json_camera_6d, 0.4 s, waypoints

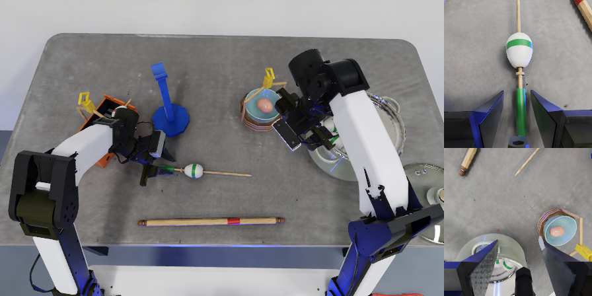R 173 -40 730, -6 31 95, -59 -78 22, 57. L -153 54 903, 62 39 68, -12 91 -40, 38. Camera 852, 2 -45 -89
{"right": {"position": [0.173, -0.040, 0.730], "rotation": [-0.809, 0.543, -0.226, -0.586, -0.780, 0.220], "gripper": 0.057}, "left": {"position": [-0.153, 0.054, 0.903], "rotation": [0.771, -0.166, -0.614, -0.125, 0.907, -0.402], "gripper": 0.038}}

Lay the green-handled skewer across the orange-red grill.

{"right": {"position": [0.173, -0.040, 0.730], "rotation": [-0.809, 0.543, -0.226, -0.585, -0.780, 0.220], "gripper": 0.058}, "left": {"position": [-0.153, 0.068, 0.903], "rotation": [0.772, -0.204, -0.602, -0.124, 0.881, -0.457], "gripper": 0.038}}
